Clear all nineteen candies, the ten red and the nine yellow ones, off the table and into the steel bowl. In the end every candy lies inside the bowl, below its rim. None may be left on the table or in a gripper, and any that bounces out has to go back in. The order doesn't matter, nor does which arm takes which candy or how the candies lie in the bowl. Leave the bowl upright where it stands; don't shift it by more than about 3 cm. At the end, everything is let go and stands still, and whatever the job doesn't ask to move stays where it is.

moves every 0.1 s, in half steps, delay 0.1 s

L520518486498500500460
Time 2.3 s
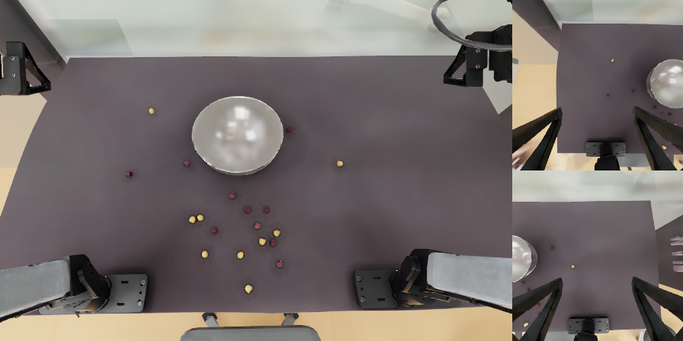C563 R591578328499588547600500502098 L413579323498588547600500505098

L540534470496500499460
L548536464498498500460
L547530458498496501471
L547532458494492501483
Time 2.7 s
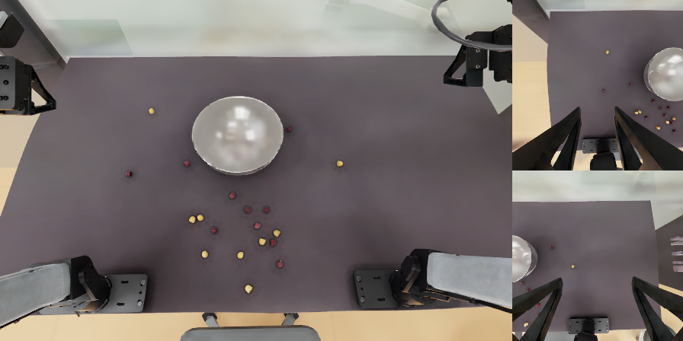C563 R591578328499588547600500502098 L421587318500591542600499501033

L544534463492492500500
L542538461490490500500
L545540457489490502500
L543536459489488502500
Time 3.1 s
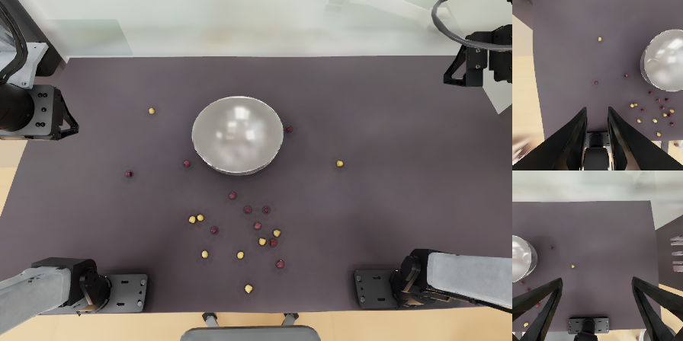C563 R591578328499588547600500502098 L431594311501593535600500499029

L541538458490486500500
L541540456490486500500
L541538458490488500500
L541538458490488500500
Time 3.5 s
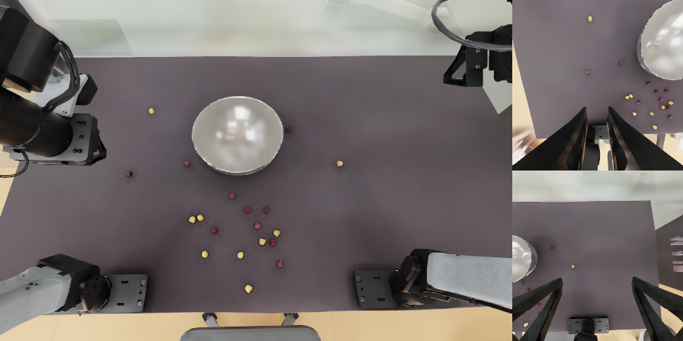C563 R591578328499588547600500502098 L440602304500596528600500499029

L543540459490486500500
L540538460490486500500
L542540461490486500500
L546542461490486500500
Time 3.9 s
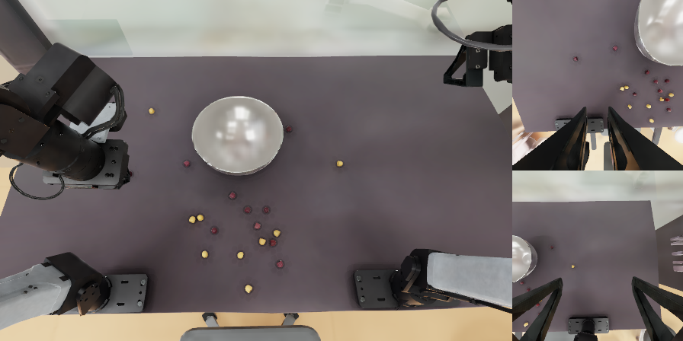C563 R591578328499588547600500502098 L447608297500598521600501499029

L545542465490488500500
L547542466490486500500
L552544463488488499500
L549542464488488497500
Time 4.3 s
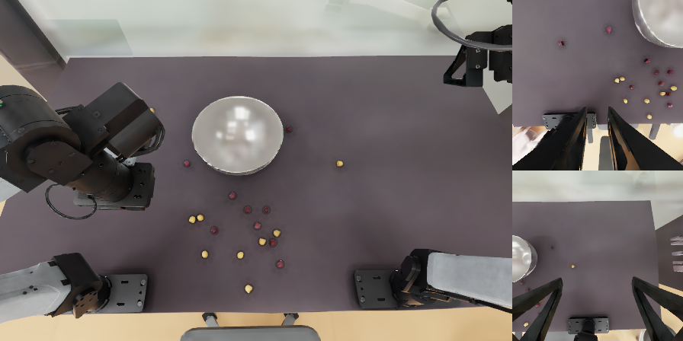C563 R591578328499588547600500502098 L456617290498599514600503499029

L552544461486488497500
L555546457484488496500
L553544457484490498500
L552546455484490498500
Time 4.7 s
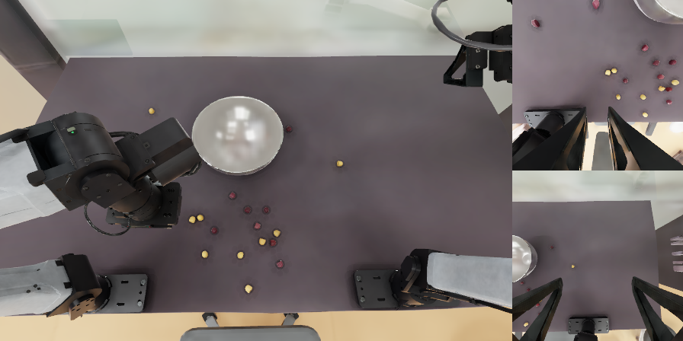C563 R591578328499588547600500502098 L464624284497600507600503500029

L552544455486490497500
L547540458486490497500
L532528468490490500500
L524526475492492498500
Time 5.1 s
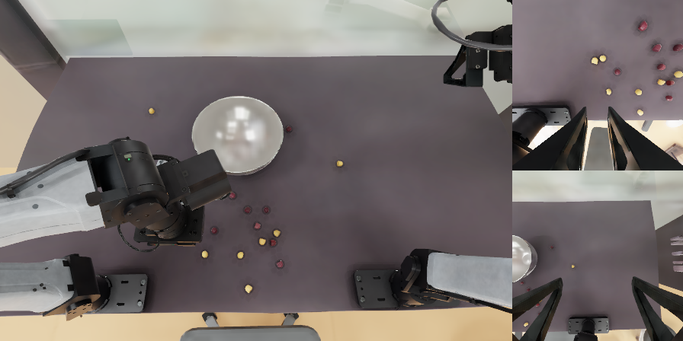C563 R591578328499588547600500502098 L472631278498600501600502502029

L521526480496494499500
L517526481496494499500
L514524483
L511520486
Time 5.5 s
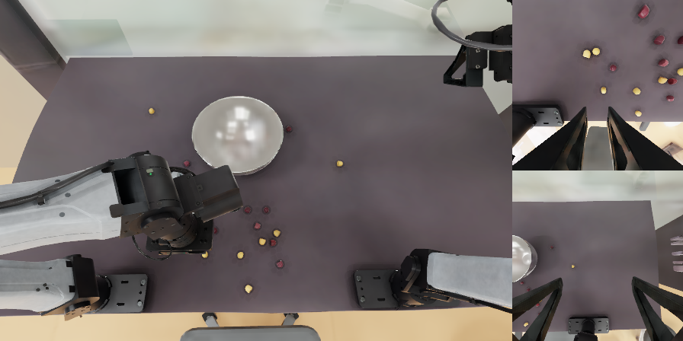C563 R591578328499588547600500502098 L475635276498600500600502503029

L511516486
L511516488
L511516488
L511516488
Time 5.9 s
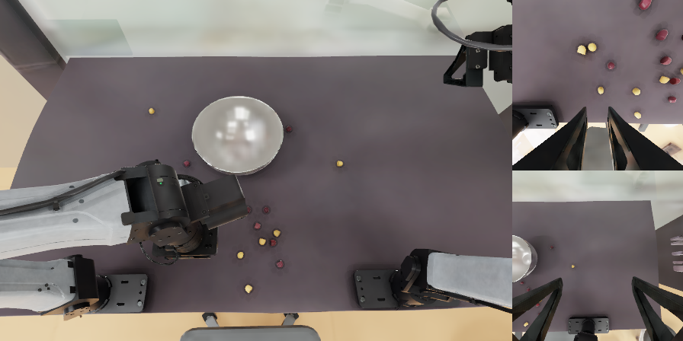C563 R591578328499588547600500502098 L477638274498600500600502504029

L509512490
L506506493
L501504494
L503502495
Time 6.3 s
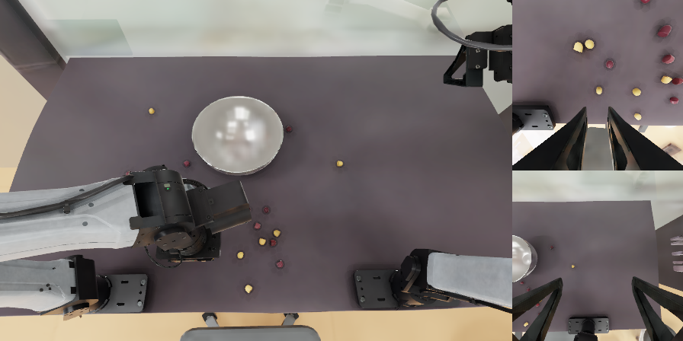C563 R591578328499588547600500502098 L477639274498600500600502504029

L503502495
L503502495
L503502497
hold
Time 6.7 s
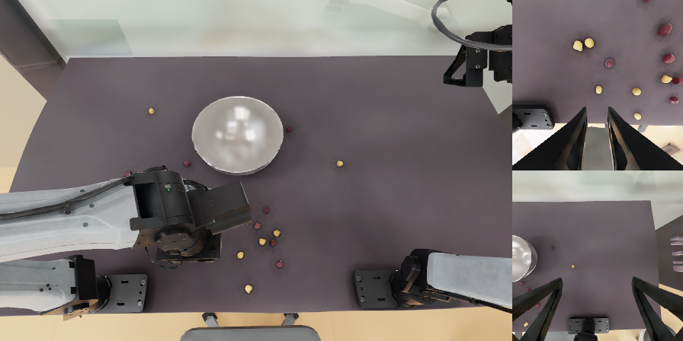C563 R591578328499588547600500502098 L477639273498600500600502505029

hold
hold
L501522504
L501540506
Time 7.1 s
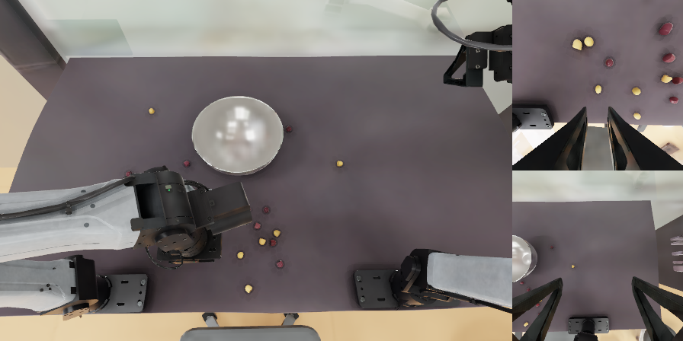C563 R591578328499588547600500502098 L478640273500600500600501505029

L497548505
L493530504
L495522503
L497520505
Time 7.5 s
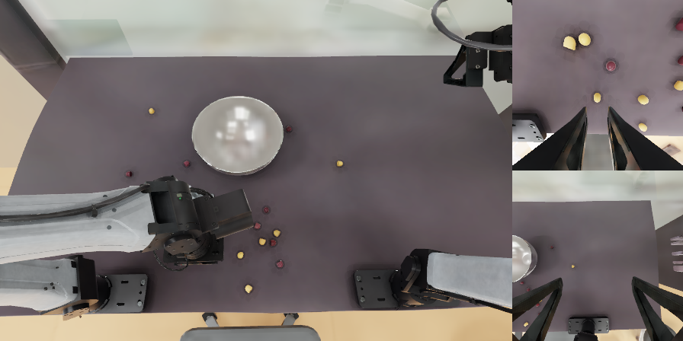C563 R591578328499588547600500502098 L478646273499600499600501505029

L497522505
L495520505
L497518505
L497518505
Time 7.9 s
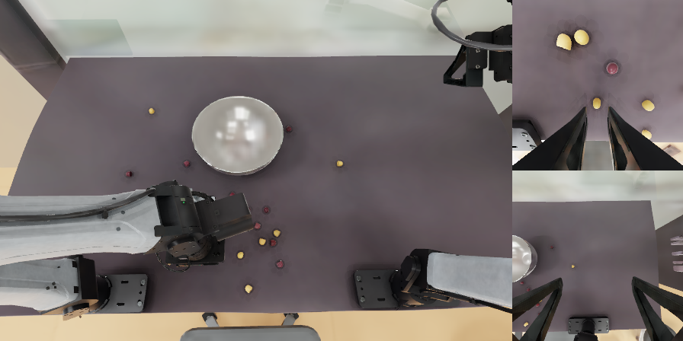C563 R591578328499588547600500502098 L478650273499600499600501505029

L497516505
L495514505
L497508505
L497504505
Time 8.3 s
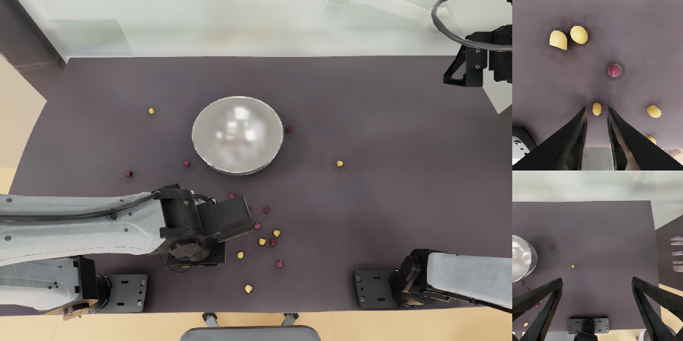C563 R591578328499588547600500502098 L478653273498600499600502505029

L499502506
L499500506
L497500505
L497500505
L497500505
hold
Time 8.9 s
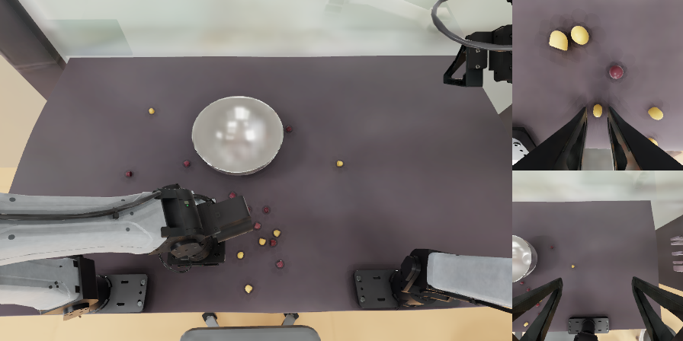C563 R591578328499588547600500502098 L478653274498600499600502505029

hold
hold
hold
L500500500500500500478
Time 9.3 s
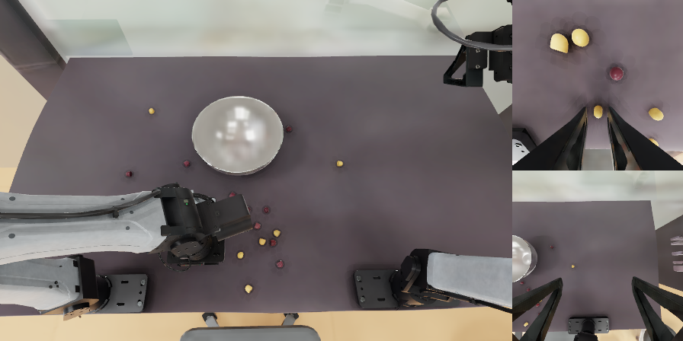C563 R591578328499588547600500502098 L478653274498600499600502504029

L500500500500500500478
L500500500500500500491
hold
hold
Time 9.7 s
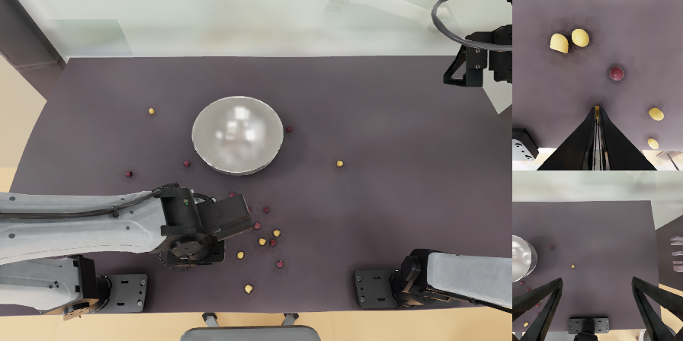C563 R591578328499588547600500502098 L478653274498600499600502504006

hold
L501460504
L502418511504500501500
L520388538508500494500
L544378568516502485500
L540384581517502490500
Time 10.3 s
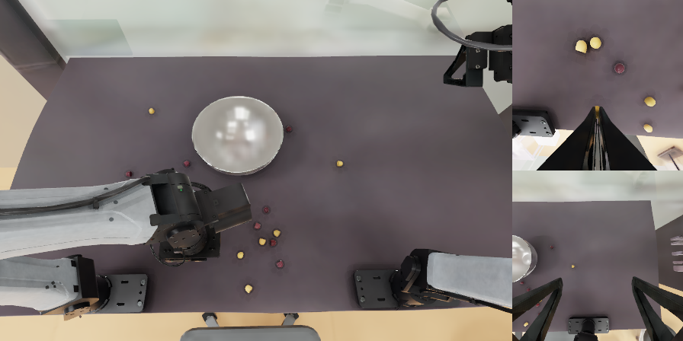C563 R591578328499588547600500502098 L477640277495600498600505506006

L534390584516504493500
L525426559514506495500
L517462535511506496500
L505484514506506501500
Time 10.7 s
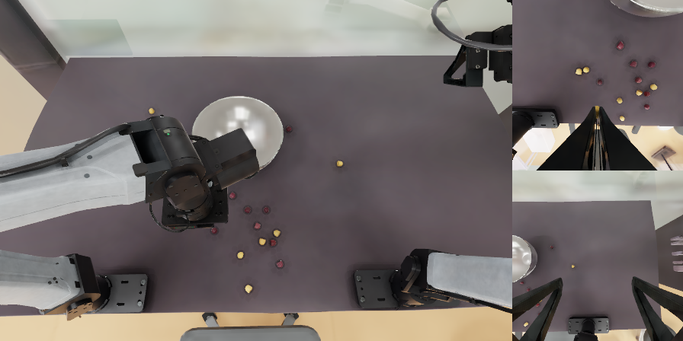C563 R591578328499588547600500502098 L481628286499600503600501505006

L506486512
L507486512
L507484512507500497500
L506488510
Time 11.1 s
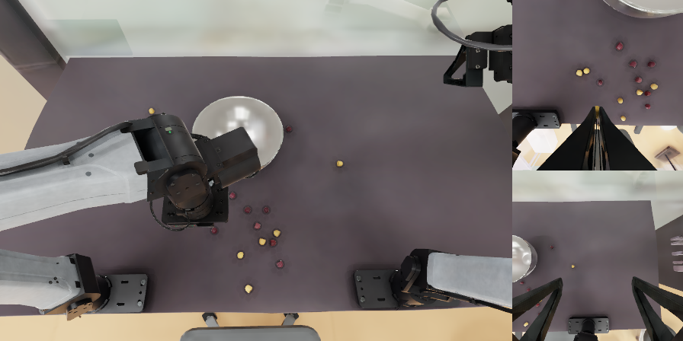C563 R591578328499588547600500502098 L481627287498600504600502504006

L503494505
L501494502
hold
hold
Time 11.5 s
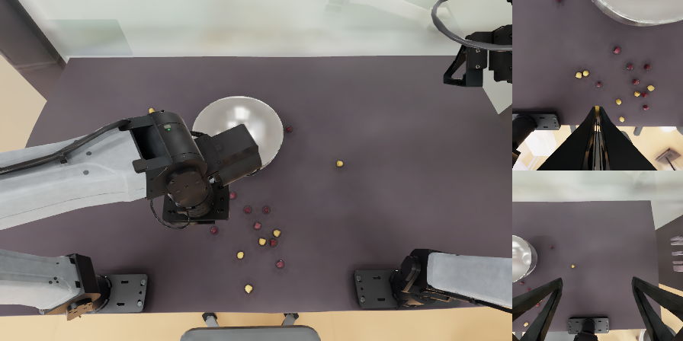C563 R591578328499588547600500502098 L481627287498600505600502504006

hold
L508492529
L515486557502500500500
L521486577
L521492579503504503500
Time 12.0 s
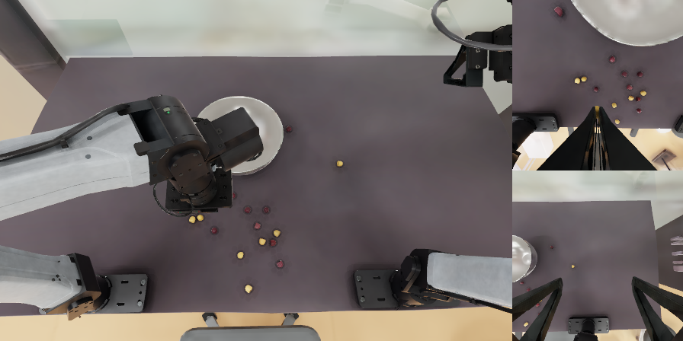C563 R591578328499588547600500502098 L484624295499600507600500507006

L521492579505506503500
L519492578505506503500
L518496580505506503500
L518502582505506505500
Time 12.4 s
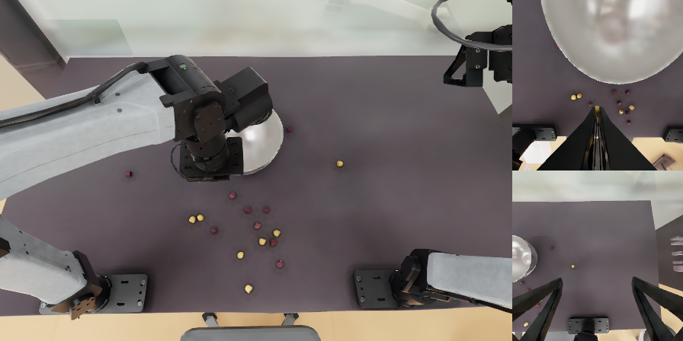C563 R591578328499588547600500502098 L487621307500599510600499507006

L518504582505506505500
L517524576505506505500
L516542572505506503500
L515554567503504503500
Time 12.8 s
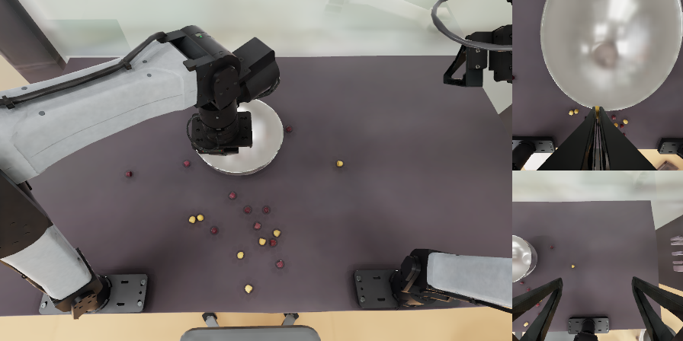C563 R591578328499588547600500502098 L491623322499599514600500506006

L514566561503504503500
L514572555505504503500
L510574545503504503500
L502560527501504506500
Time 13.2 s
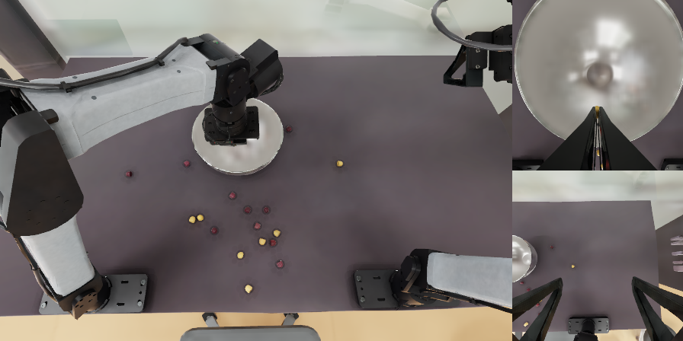C563 R591578328499588547600500502098 L495632332500598519600498505006

L495560519498502508500
L496558518497502505500
L496558516497502505500
L493554513495502505500
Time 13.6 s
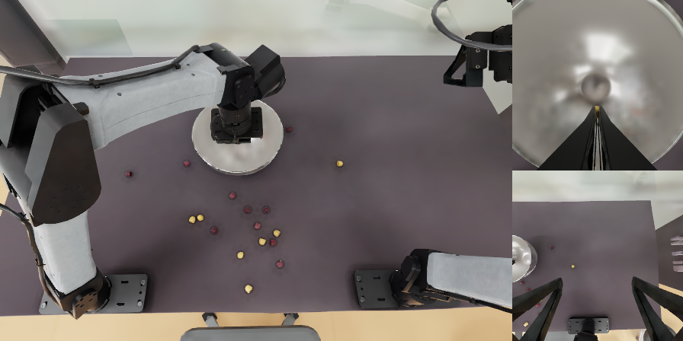C563 R591578328499588547600500502098 L496637336500598520600499505006

L494550507495502505500
L495546505495502505500
L495542505497502505500
L495540505
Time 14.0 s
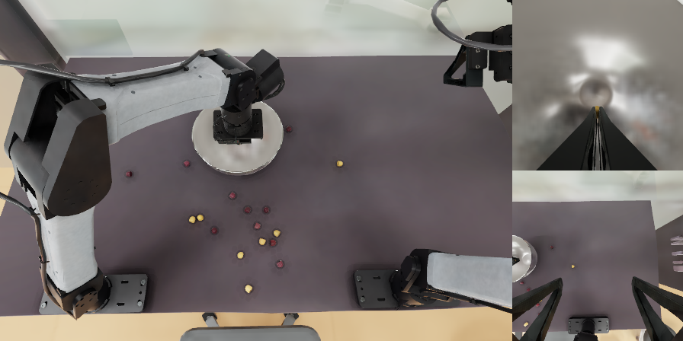C563 R591578328499588547600500502098 L496641338499598520600500505006

L495540505
L495540505
L493536503495500505500
L492530500
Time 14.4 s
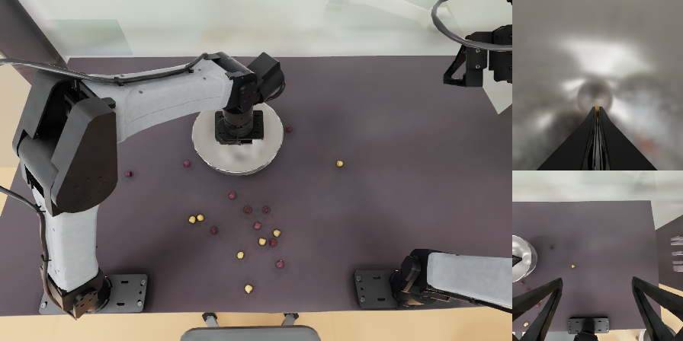C563 R591578328499588547600500502098 L496644339499598519600500505006

L494522501
L496520499
L496520499
L496520499
L496516499
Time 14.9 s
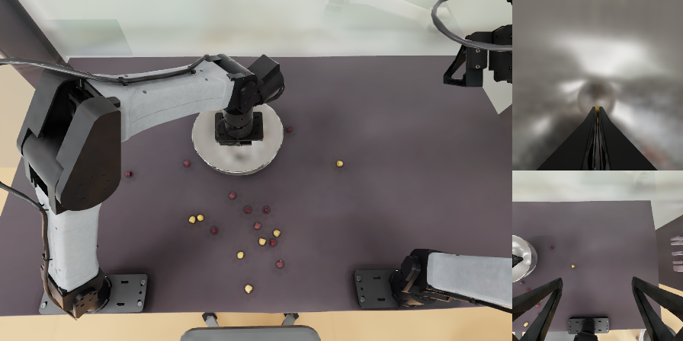C563 R591578328499588547600500501098 L496645339498598519600501505006

L496512499
L499508498
L499506498
L497506497
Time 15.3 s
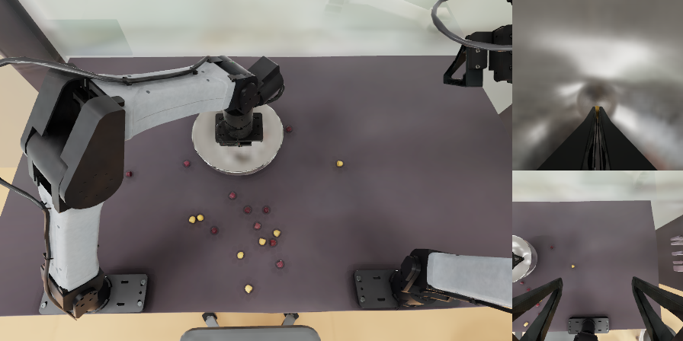C563 R591578328499588547600500502098 L496646340498598519600502505006

L497504495
L497504495
L499504496
hold
hold
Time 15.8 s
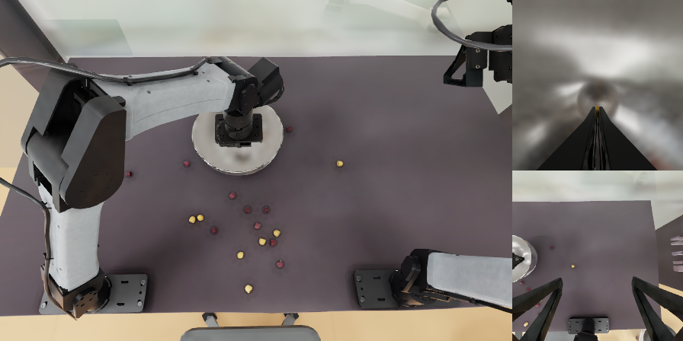C563 R591578328499588547600500502098 L495646339497598518600502505006

hold
L500500498500500500523
L500498500500500500523
L488460497498500500511
L477422495
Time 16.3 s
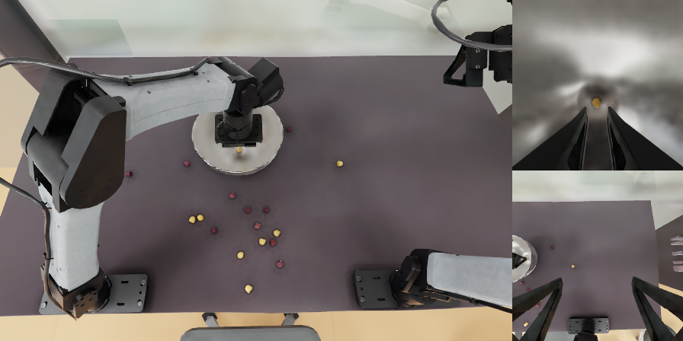C563 R591578328499588547600500502098 L494646339496598517600503504028

L450394492499500496500
L440368500505500487500
L427360495506502485500
L419372485501504488500
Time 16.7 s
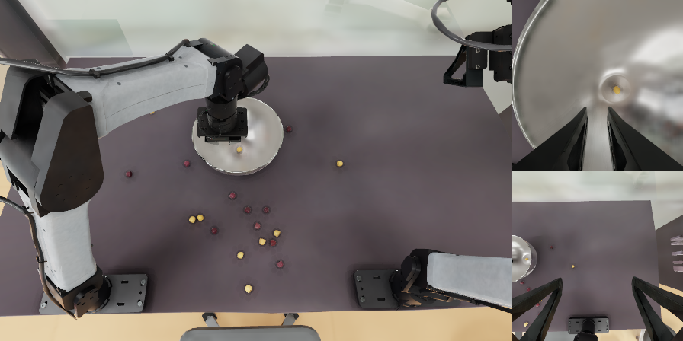C563 R591578328499588547600500502098 L482633337494599512600505507028

L421410477496506491500
L427436477496506491500
L432452476496506491500
L433476472496506493500
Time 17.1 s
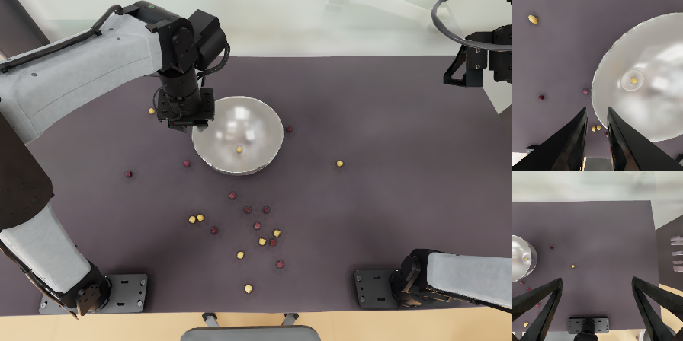C563 R591578328499588547600500501098 L468623334495599509600504507028

L433498472497506493500
L435512472496506493500
L438518477498506491500
L439522480498506491500
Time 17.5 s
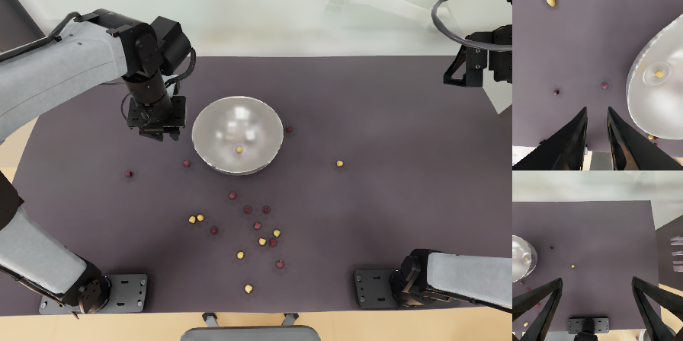C563 R591578328499588547600500501098 L455628330495600504600505508028

L440522478500508492500
L441524480499508494500
L441524480499508494500
L441524482499508494500
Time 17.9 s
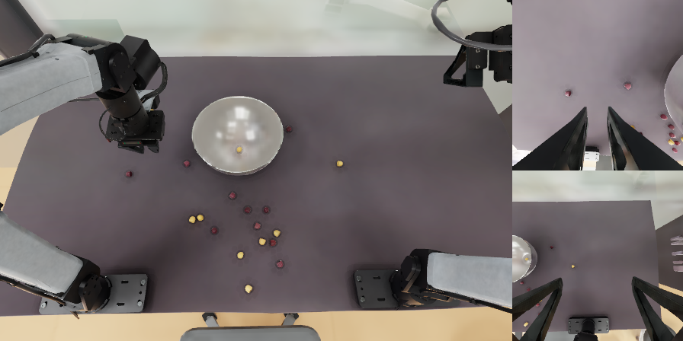C563 R591578328499588547600500501098 L444635327495600500600505507028

L441526482499508494500
L443526482500508492500
L450522484502508492500
L467510490504508493500
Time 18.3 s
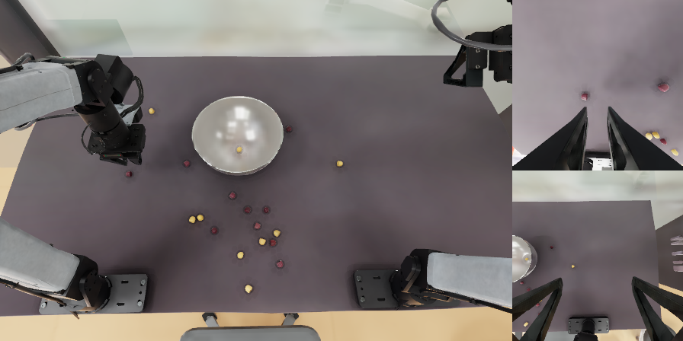C563 R591578328499588547600500501098 L431643323497600496600504507028

L486510497505508495500
L495514503507506496500
L498518501505504495500
L498516500503502495500
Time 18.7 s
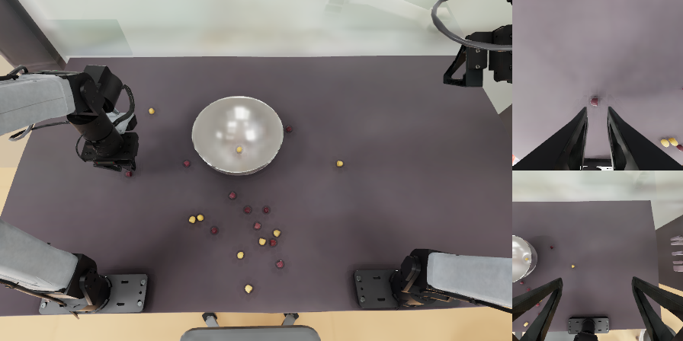C563 R591578328499588547600500501098 L428648322497600497600503505028

L500514500
L500514498
L500516498
L502514499
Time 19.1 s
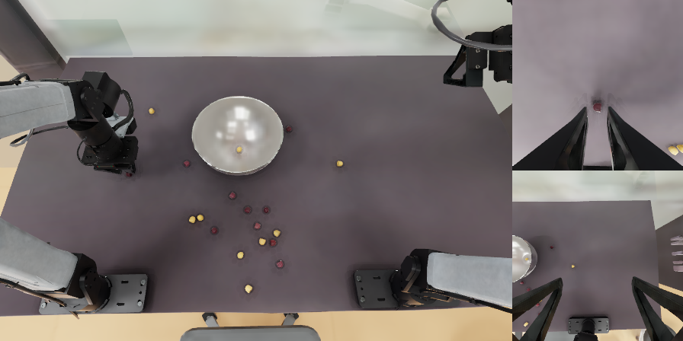C563 R591578328499588547600500501098 L427651322497600498600503505028

L502514499
L504510499
L504506501
L506500501
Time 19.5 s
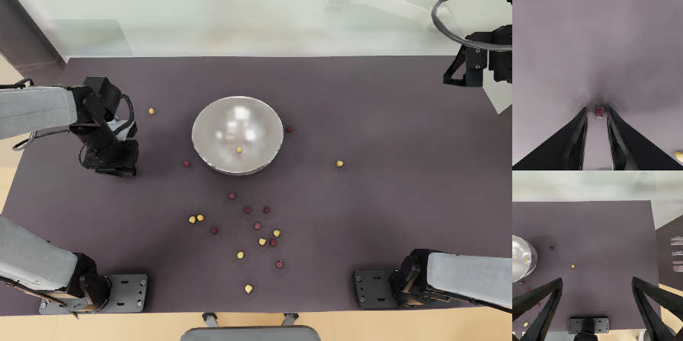C563 R591578328499588547600500501098 L427653322497600498600503504028

L506498501
L506498501
L506498501
L506498501
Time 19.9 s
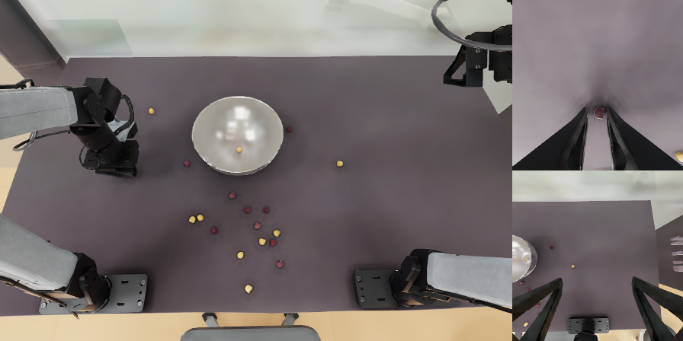C563 R591578328499588547600500501098 L427653322498600497600502504028

L503496503
hold
hold
hold
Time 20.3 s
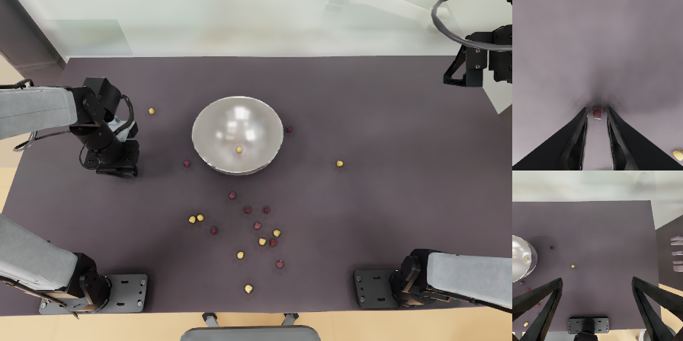C563 R591578328499588547600500501098 L427653322499600497600501504028

hold
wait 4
L500498502502500500479
L500498502502500500479
L500498502502500500491
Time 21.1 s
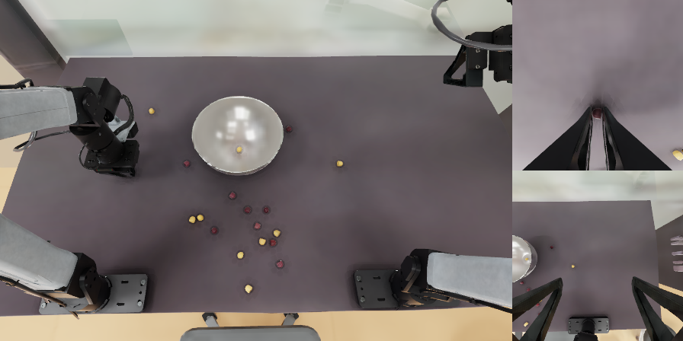C563 R591578328499588547600500501098 L427653322499600497600501504007

hold
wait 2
L506458501
L511420498
L536394515506500501500
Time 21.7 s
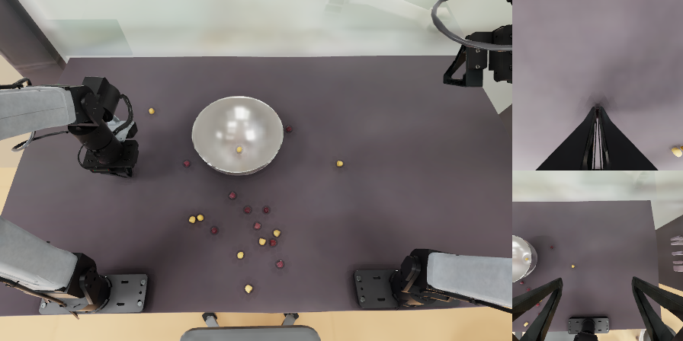C563 R591578328499588547600500501098 L427650320499600496600501504006

L558388534514500501500
L574396534512498501500
L576402528508494500500
L550434522508492500500
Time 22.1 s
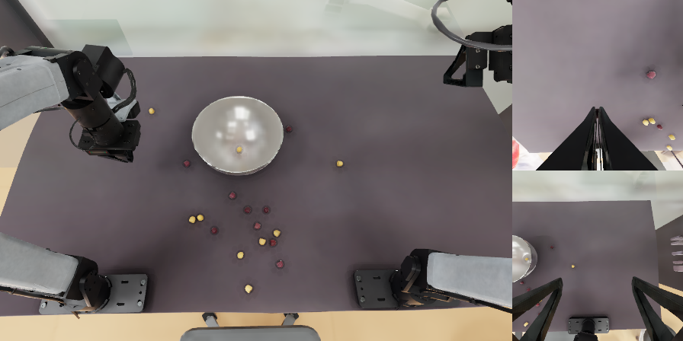C563 R591578328499588547600500501098 L438631323499600499600501500006

L527466517506490499500
L509490504500492500500
L507492504
L507492506
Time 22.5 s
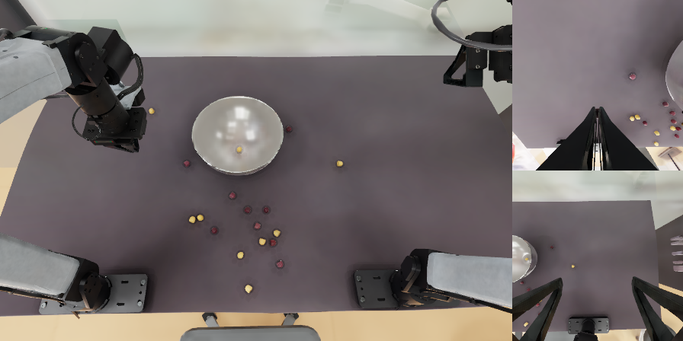C563 R591578328499588547600500501098 L440628324500600501600500503006

L507492506
L507494506
L503498503
L502502500
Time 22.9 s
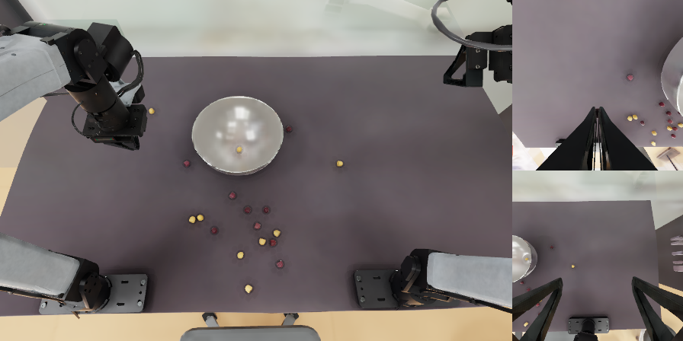C563 R591578328499588547600500501098 L441626325500600503600500504006

L500504500
L500506500
L500504500
hold
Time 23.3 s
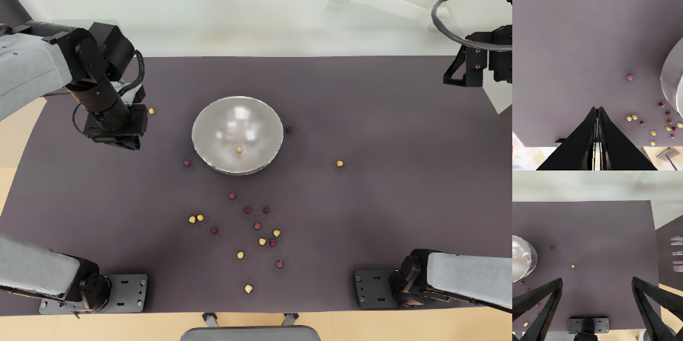C563 R591578328499588547600500501098 L441627325500600502600500505006

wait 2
L527496508
L556490515
L563488519502498500500
L565488519504494501500
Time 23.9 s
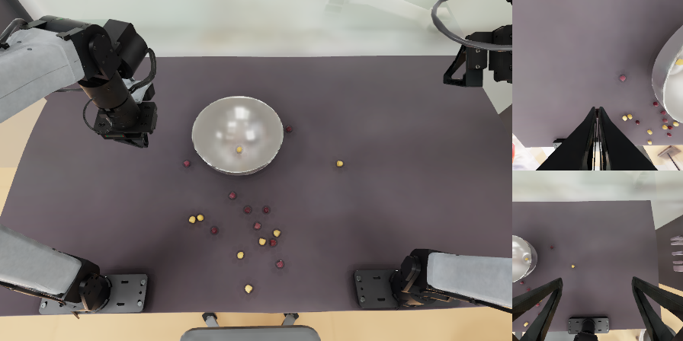C563 R591578328499588547600500501098 L449625327500600502600500501006

L567486520504492501500
L563488519504494501500
L563488519504494501500
L567488522503492503500
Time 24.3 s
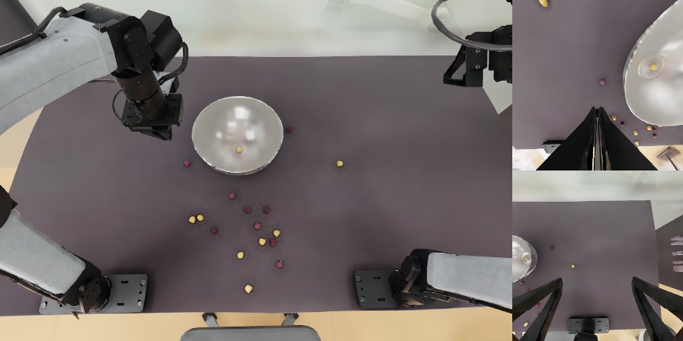C563 R591578328499588547600500501098 L461623330500600503600500502006

L563490521503494503500
L565498521503494503500
L567502522503494503500
L561506519503494503500
